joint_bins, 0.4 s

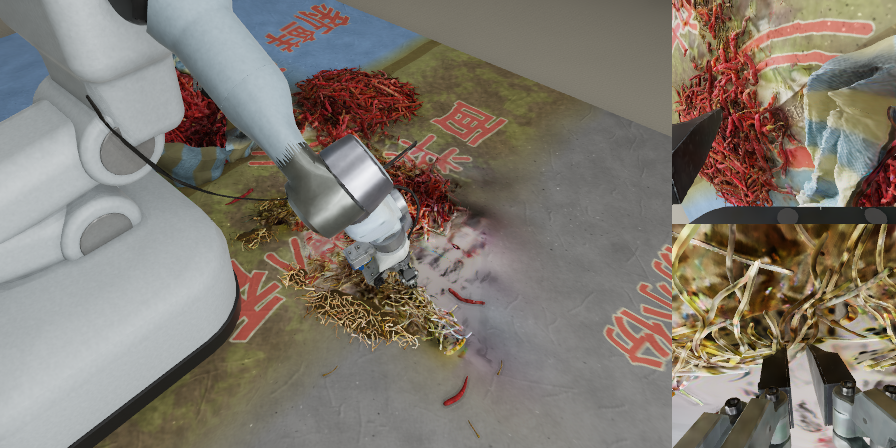R joints -59 30 -25 81 -84 8 -30, 324 -455 12, 35 -15 -92, 38 92 0, 14. L joints 45 -17 31 -108 30 -3 23, 379 218 202, 39 -43 -81, -65 49 -58, 101. Camera -344 -845 990, 51 48 -72, 69 -73 0

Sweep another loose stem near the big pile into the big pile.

122 132 136 135 145 115 107 36 128 128 128 128 128 128 128 255
